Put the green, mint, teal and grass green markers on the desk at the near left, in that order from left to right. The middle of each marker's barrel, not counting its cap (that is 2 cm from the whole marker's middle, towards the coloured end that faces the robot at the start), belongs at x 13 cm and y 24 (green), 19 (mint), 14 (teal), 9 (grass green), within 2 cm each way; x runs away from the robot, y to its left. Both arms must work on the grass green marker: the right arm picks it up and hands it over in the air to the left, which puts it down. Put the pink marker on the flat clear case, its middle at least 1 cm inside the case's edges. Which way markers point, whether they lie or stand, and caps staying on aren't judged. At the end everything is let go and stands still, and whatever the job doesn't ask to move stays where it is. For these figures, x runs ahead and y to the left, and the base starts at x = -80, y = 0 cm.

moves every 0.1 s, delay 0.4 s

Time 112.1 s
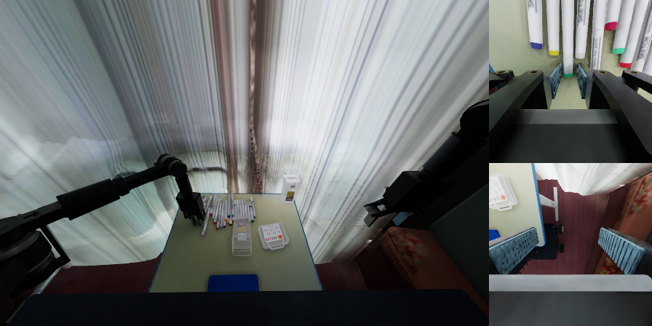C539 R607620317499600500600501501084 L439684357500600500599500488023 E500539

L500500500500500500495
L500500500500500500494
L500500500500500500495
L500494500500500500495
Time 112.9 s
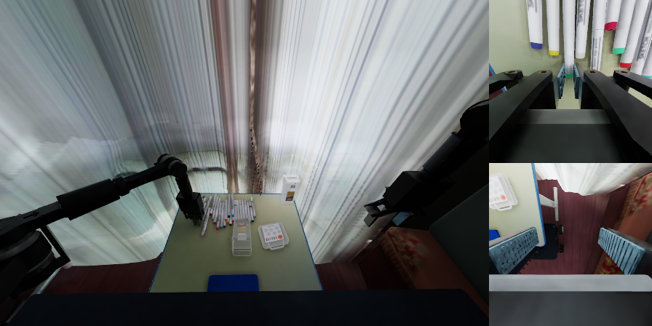C539 R607620317499600500600501501084 L439684357500600500599500488011 E500539

L489479460500497500500
L484490449500496500500
L482497442500495500500
L482500440500495500500
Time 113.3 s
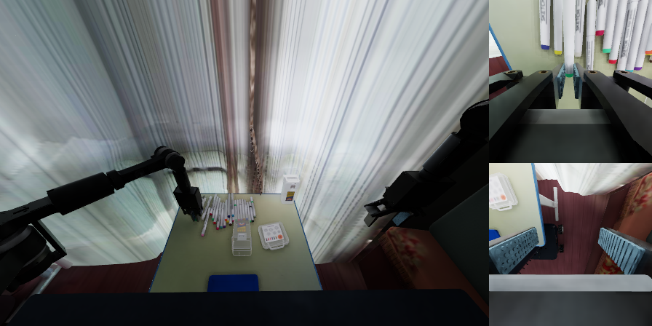C539 R607620317499600500600501501084 L439674356500600500599500488011 E500539

L483500440500495500500
L486512453500496500500
L489524465
L495528482
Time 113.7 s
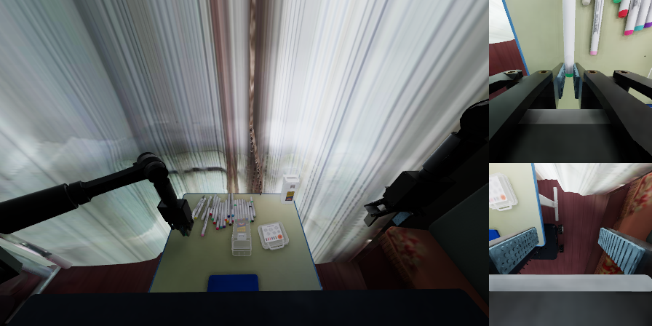C539 R607620317499600500600501501084 L434669333501600500600499495011 E500539

L498529495
L500521500
L500512499
L500506500500499500515
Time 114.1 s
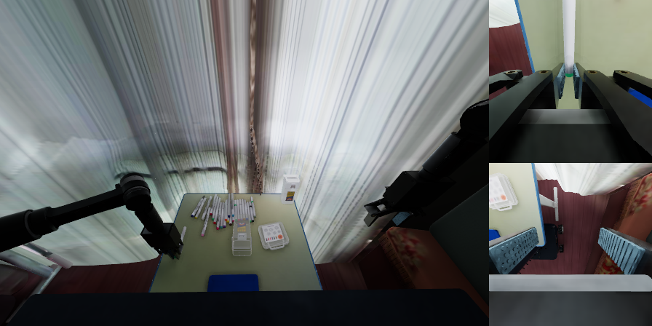C539 R607620317499600500600501501084 L428675315500600500600500499011 E500539

L500502500500499500515
L500500500500500500512
hold
hold
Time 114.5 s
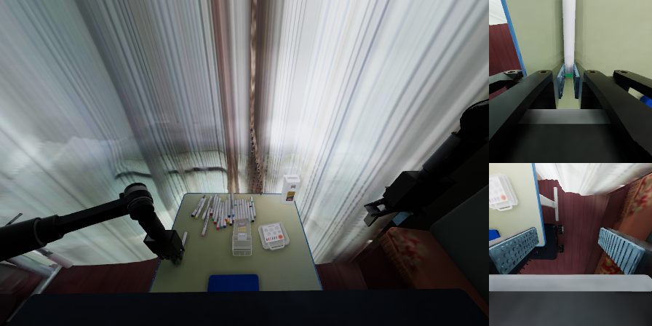C539 R607620317499600500600501501084 L428683314500600500600500500012 E500539

hold
L501494502
L502487503
L508475512503500500500
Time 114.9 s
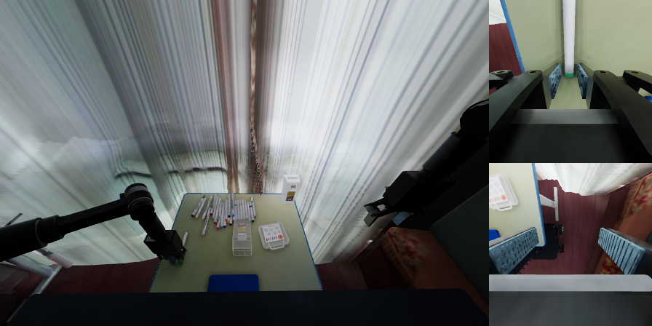C539 R607620317499600500600501501084 L428683314500600500600500500024 E500539

L513465520506501500500
L521471531513503500500
L527481540519503499500
L529489542521504499500
L529493543521505499500
